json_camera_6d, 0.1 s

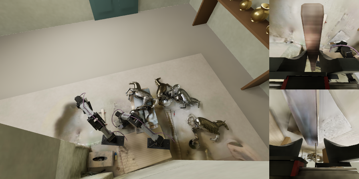R -85 380 1620, 5 47 88, -56 -72 42, 85. L -471 232 1372, -8 31 95, 90 -39 20, 42. Camera 1672, 0 -47 -88
{"right": {"position": [-0.085, 0.380, 1.620], "rotation": [-0.827, 0.515, -0.224, -0.559, -0.716, 0.417], "gripper": 0.085}, "left": {"position": [-0.471, 0.232, 1.372], "rotation": [-0.436, -0.866, 0.244, 0.896, -0.394, 0.204], "gripper": 0.042}}

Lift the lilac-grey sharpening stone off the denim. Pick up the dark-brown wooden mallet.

{"right": {"position": [-0.102, 0.368, 1.567], "rotation": [-0.891, 0.399, -0.215, -0.453, -0.783, 0.426], "gripper": 0.085}, "left": {"position": [-0.471, 0.232, 1.372], "rotation": [-0.437, -0.865, 0.245, 0.896, -0.395, 0.204], "gripper": 0.000}}
